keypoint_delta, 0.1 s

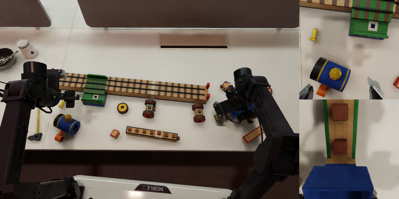R 374 802 339, 22 97 5, -26 1 97, 52. L -326 677 323, 0 94 34, 100 0 -1, 63. Camera 878, 0 90 44, 100 0 0

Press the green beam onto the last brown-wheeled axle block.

R496459501488502541510500461 L500500500504500500495500500
